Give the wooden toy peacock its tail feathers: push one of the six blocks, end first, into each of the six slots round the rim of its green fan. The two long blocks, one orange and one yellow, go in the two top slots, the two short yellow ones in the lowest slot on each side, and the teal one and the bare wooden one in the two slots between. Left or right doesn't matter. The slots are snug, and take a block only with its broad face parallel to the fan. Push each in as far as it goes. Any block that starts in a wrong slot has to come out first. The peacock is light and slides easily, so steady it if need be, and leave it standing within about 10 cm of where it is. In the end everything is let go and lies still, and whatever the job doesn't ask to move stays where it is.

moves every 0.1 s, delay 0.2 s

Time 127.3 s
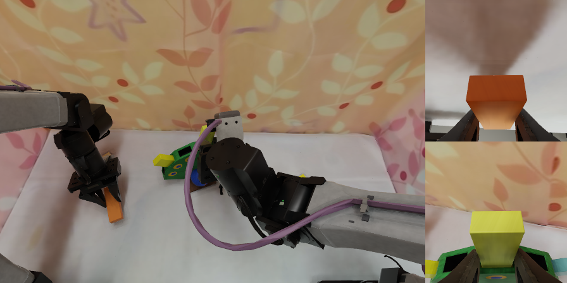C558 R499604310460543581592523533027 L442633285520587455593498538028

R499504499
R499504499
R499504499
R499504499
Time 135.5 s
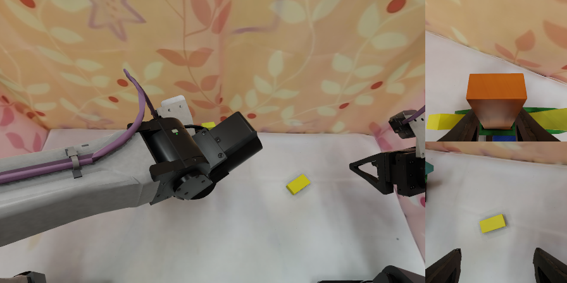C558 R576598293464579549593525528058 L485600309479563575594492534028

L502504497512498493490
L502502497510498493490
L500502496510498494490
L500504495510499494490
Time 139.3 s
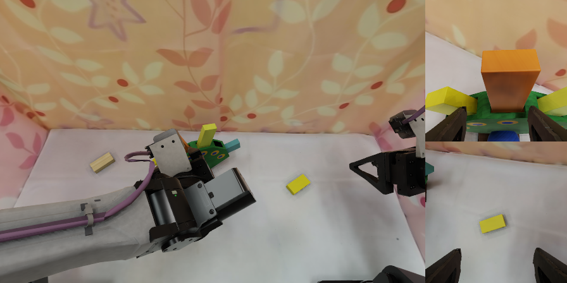C558 R576598294464579549593525528058 L485606302480550584592480533049

L494503470469527502505
L497505467469540497505
L490508470476547496500
L491508475483551494500
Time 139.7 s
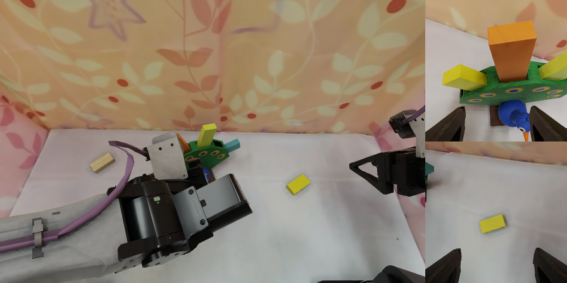C558 R576598294464579549593525528058 L481605293498570571598487515053

L496507482491551493500
L499504486497550492500
L503501491502547491500
L505498494506545490500
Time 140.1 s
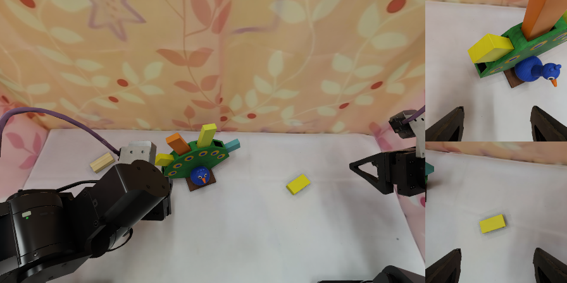C558 R576598294464579549593525528058 L472609287524578558597483482053

L509495498510544488500
L510492500513543487500
L512488505518542486500
L512484509522541486500
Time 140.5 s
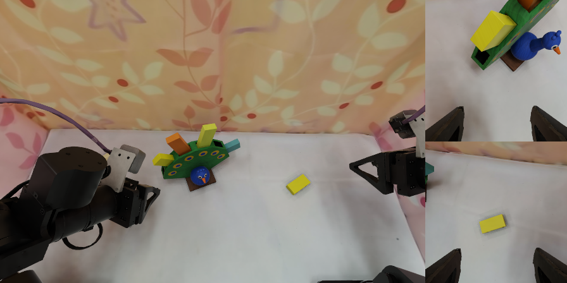C558 R576598294464579549593525528058 L467613287546576547585477453053

L512482515528541485500
L511481519533541485500
L510481524540541485500
L509479528546541485500
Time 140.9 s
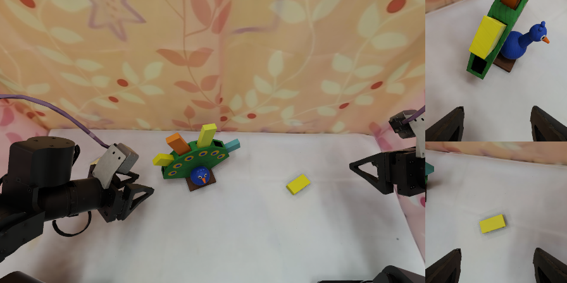C558 R576598294464579549593525528058 L465615291565565539565478428053

L508482526545534487500
L507484524542527489500
L511488520529516493500
L513496517516506496500
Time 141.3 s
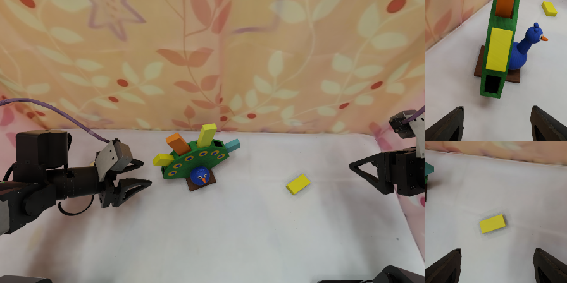C558 R576598294464579549593525528058 L464617298581548534541495409053

L515497509508503497500
L516499504504503497500
L511498501501503497500
L506498499500502497500
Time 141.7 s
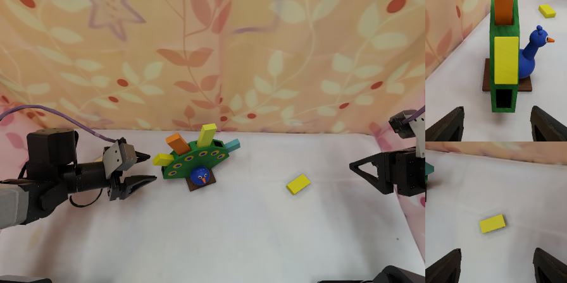C558 R576598294464579549593525528058 L468619301583544534536503407053

L503496499501502497500
L503495499501502497500
L503495499502502497500
L503495499502502497500
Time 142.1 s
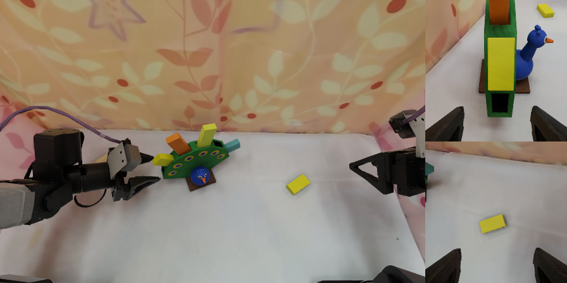C558 R576598294464579549593525528058 L468620301583545533536502407053

L503495499502502497500
L503494500502502497500
L503494500502502497500
L503495500501502498500
L503496499501502498500
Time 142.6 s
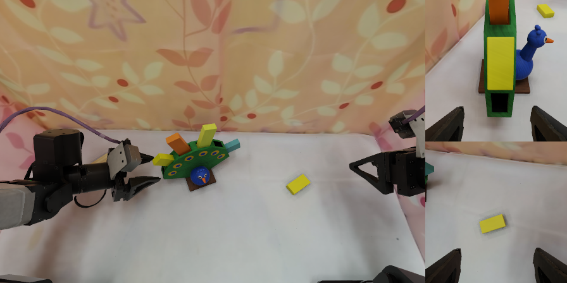C558 R576598294464579549593525528058 L468620301583544533536502407053

L502497499
L501498500
hold
hold
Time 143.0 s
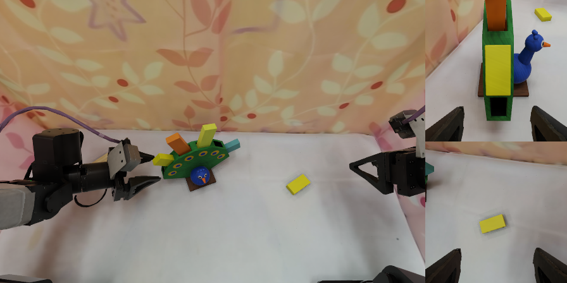C558 R576598294464579549593525528058 L469619301585542532535502406053

hold
hold
L505499508503498500500
L511498516506497500500
R494490504501504508500 L515501517505497500500
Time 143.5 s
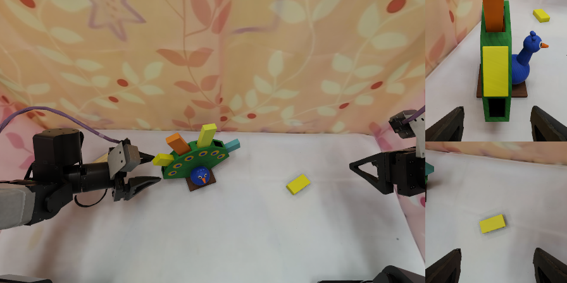C558 R576598294464579549593525528058 L469619301585542532534502406053

R489481509502508515500 L515503517504496500500
R479478523507514523500 L514504516503495500500
R471479534512519527500 L514504515502496501500
R463490533512520528500 L510503512501497501500
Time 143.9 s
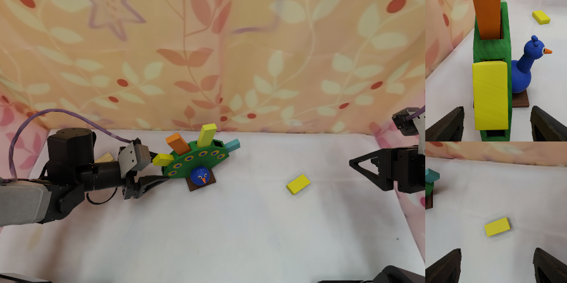C558 R575594296460575553592534521058 L475621302586541531533502406053

R459500527510519528500 L506502510501497501500
R462503523508520527500 L502501508501497501500
R464503521508521526500 L500502505
R466501519508522526500 L499501505501497501460
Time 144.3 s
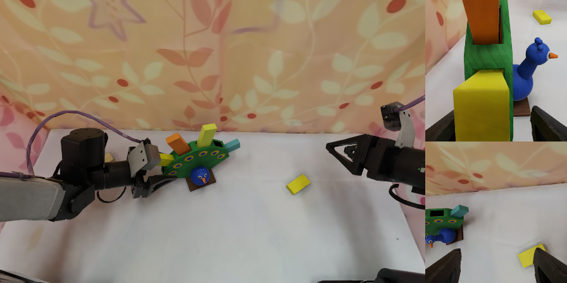C558 R561596301451559564583554513058 L478623303586541530533501406053

R467499517508522526500 L499500505501497501460
R469497515509522526500 L499501505500498502465
R470495513509521526500 L499501504500498501473
R472494511509520526500 L498502499497503500473
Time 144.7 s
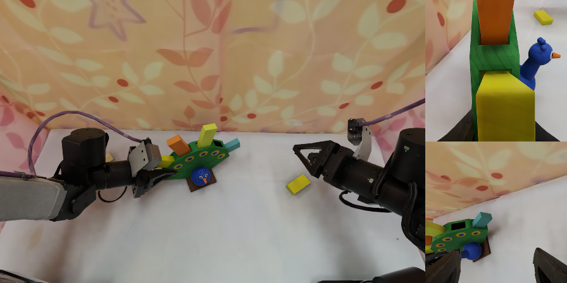C558 R546602302448547571570571505058 L478623303586541531533502406027

R474494510508519525500 L498502494495507498473
R476492508508517524500 L496502489491515494490
R477489506508516524500 L495501483487521491490
R479489505508515524500 L495500482484523489490
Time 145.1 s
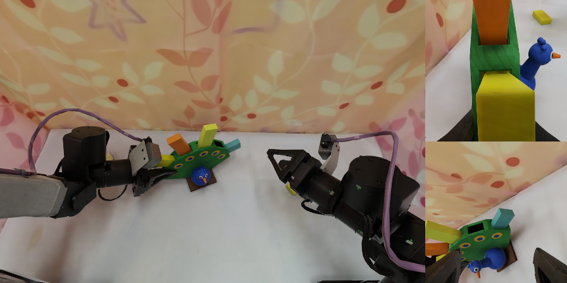C558 R532608301448537576556583497058 L478623305588541525528500404027

R480489504507514523500 L495500479482523489490
R484493504506513520500 L496499482483521489490
R487495504504511518500 L497497483483520490490
R491497505503509515500 L498499494492512494490
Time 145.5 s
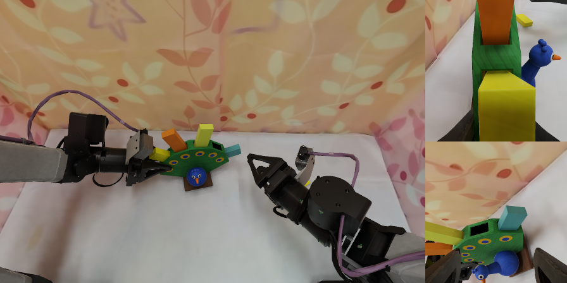C558 R524612300448531580545589494058 L476622307593536507511492401027

R493499506502507512500 L499501504501505498490
R494500508502505507500 L499502500
R494502510501503503500
R498500508502503501500
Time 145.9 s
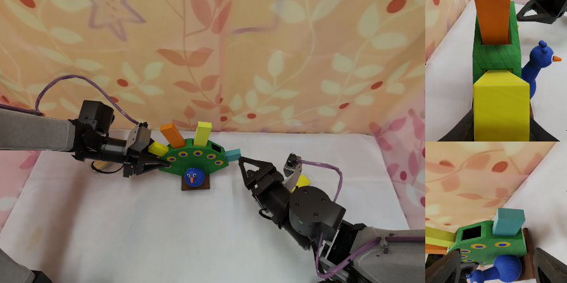C558 R520617301450530581538592490058 L475622308594533498502489401027

R502501505501503500500
R504500502
R504499501
R504499501
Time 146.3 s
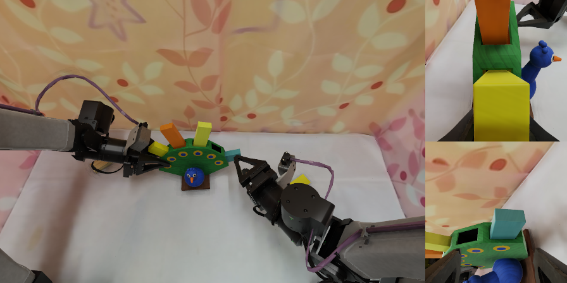C558 R519617302450530581538592489058 L475622309594533498502490401027

R504499501
R504499501
R504499501
R504499501
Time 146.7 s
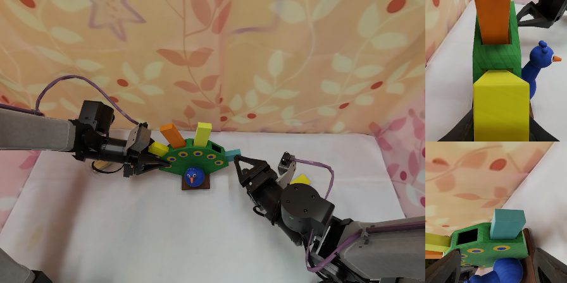C558 R519617302450530581538592489058 L475622309594533498501491400027

R503499501
R503500501
R502501500
R502502499
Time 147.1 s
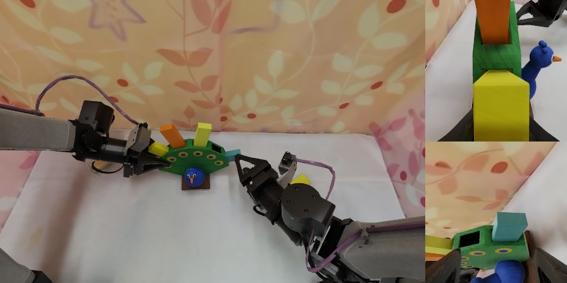C558 R519617303451529583537592490058 L475622309594533498501491400027

R501502499
R501502499
R501502499
R500502499
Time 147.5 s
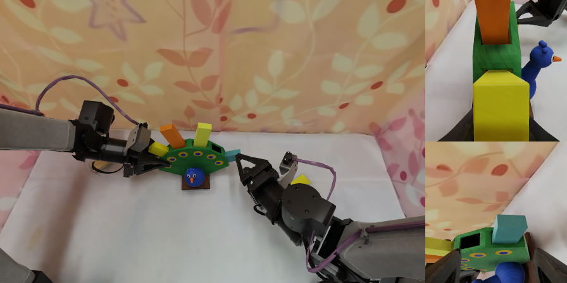C558 R520617303452529583537592490058 L475622309594533498501491400027

hold
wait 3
R497505504502498504500
R495510508503497507500
R495509507503496507500
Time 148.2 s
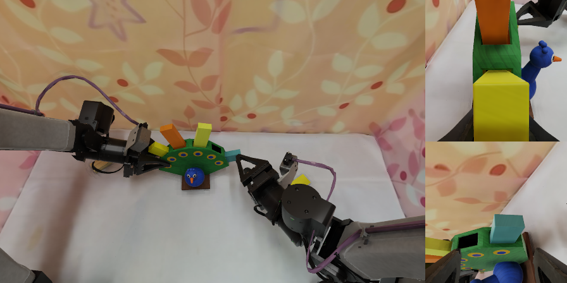C558 R519618303452528583537592490058 L475622309594533498501491400027

R493496506505496509500
R489485506507495511500
R489487507506496509500
R490491508504497506500
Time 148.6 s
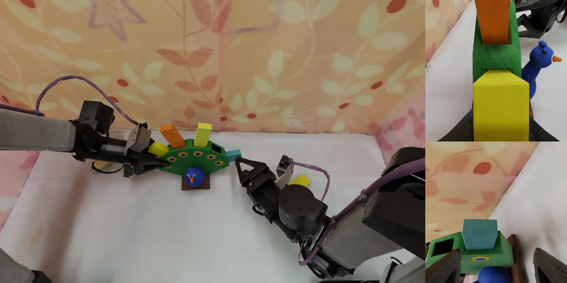C558 R519623305450527582534593490058 L475622309594533498501492400027

R488489510504497506500
R488490510504497505500
R489495509501498502500
R489496507500500501500
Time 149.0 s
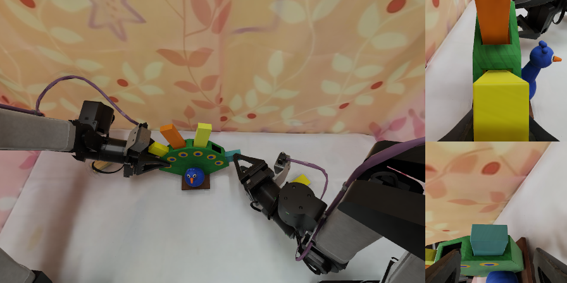C558 R518623307448523582531595493058 L475622309594533498501492400027

R491496505
R493498503
R496498502
R496497501
